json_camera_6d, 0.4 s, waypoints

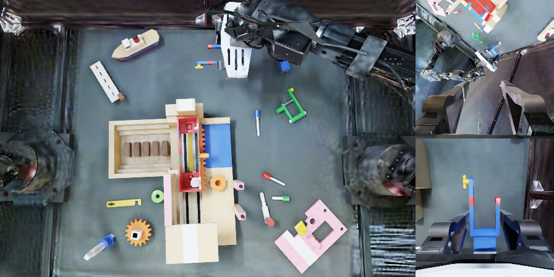R 34 -206 591, -21 -4 98, -1 -100 -4, 45. L -276 -110 277, 75 -8 65, -53 -67 52, 49. Camera 699, 0 -12 -99
{"right": {"position": [0.034, -0.206, 0.591], "rotation": [-0.978, 0.021, -0.210, -0.012, -0.999, -0.043], "gripper": 0.045}, "left": {"position": [-0.276, -0.110, 0.277], "rotation": [-0.396, 0.734, 0.551, -0.525, -0.673, 0.520], "gripper": 0.049}}

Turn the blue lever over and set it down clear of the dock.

{"right": {"position": [0.040, -0.204, 0.612], "rotation": [-0.946, -0.242, -0.217, 0.225, -0.969, 0.100], "gripper": 0.000}, "left": {"position": [-0.276, -0.110, 0.277], "rotation": [-0.395, 0.735, 0.552, -0.525, -0.673, 0.520], "gripper": 0.050}}
